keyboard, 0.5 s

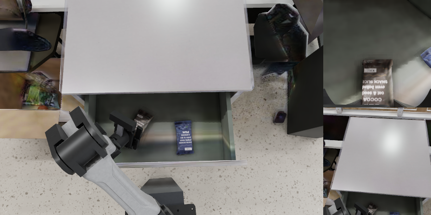R -106 957 130, 47 64 61, 85 -14 -50, 54. Camera 742, 0 97 23, 100 0 0

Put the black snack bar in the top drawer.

> w1 x11
